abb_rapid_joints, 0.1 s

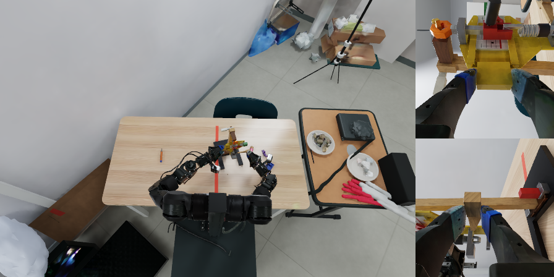R joints 19 9 36 38 86 33 -69, 374 -178 137, 82 57 -1, -1 -1 -100, 15. L joints -27 -32 58 80 48 16 -16, 349 -30 225, 57 -82 -1, -4 -2 -100, 34. Camera -160 24 1328, 46 2 -89, 4 -100 0
T_ROB_R: MoveAbsJ [18.8,8.7,35.8,38.3,86.1,32.6,-69.4], vmax, fine, tool0;
T_ROB_R: g_MoveTo 14.7;
T_ROB_L: MoveAbsJ [-27.4,-32.3,57.6,80.4,47.6,16.1,-15.5], vmax, fine, tool0;
T_ROB_L: g_MoveTo 34.0;

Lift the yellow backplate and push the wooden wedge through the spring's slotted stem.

T_ROB_R: g_MoveTo 0.0;
T_ROB_L: MoveAbsJ [-27.6,-33.1,57.3,82.8,47.7,14.5,-14.2], vmax, fine, tool0;
T_ROB_L: g_MoveTo 0.3;
